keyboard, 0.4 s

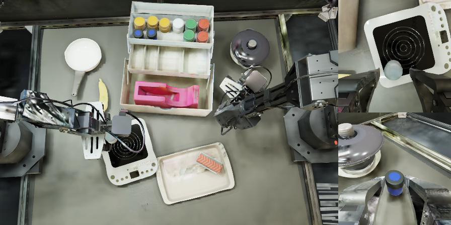R 275 905 360, 59 44 68, 75 0 -66, 30. L -176 867 174, 27 96 1, 4 0 -100, 49. Camera 943, 0 96 27, 100 0 0

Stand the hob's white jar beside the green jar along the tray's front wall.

R> f3 x10 L> f3
